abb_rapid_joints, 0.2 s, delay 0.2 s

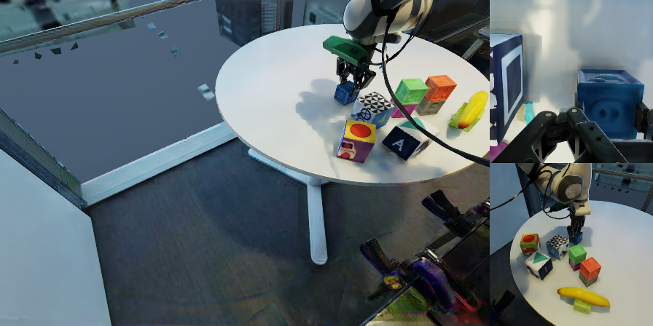R joints -19 55 3 -82 -2 136 77, 686 -208 41, 0 2 -100, 100 -4 -1, 49. Camera 250 416 526, 57 -28 -78, -50 -86 -6
MoveAbsJ [-19.1,54.7,2.6,-81.6,-2.0,135.6,76.7], vmax, fine, tool0;
g_MoveTo 48.6;

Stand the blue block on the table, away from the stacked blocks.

MoveAbsJ [-18.8,55.6,2.2,-80.2,-2.8,135.3,75.1], vmax, fine, tool0;
g_MoveTo 8.7;
